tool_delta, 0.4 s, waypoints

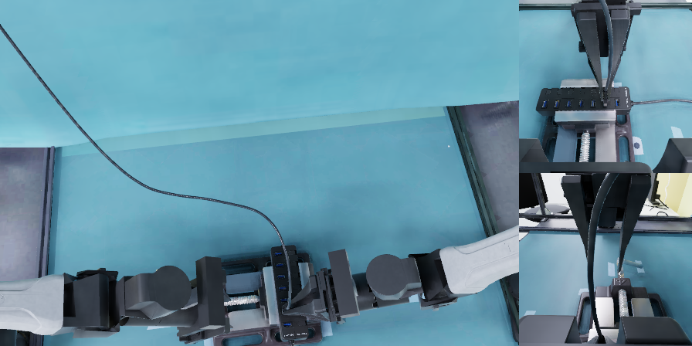R 51 880 155, -95 28 -12, -13 1 99, 6. L -57 857 144, 79 61 8, 10 0 -99, 41. Camera 963, 0 91 42, 100 0 0

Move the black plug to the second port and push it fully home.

R466500495500488500494 L500500500500500500499
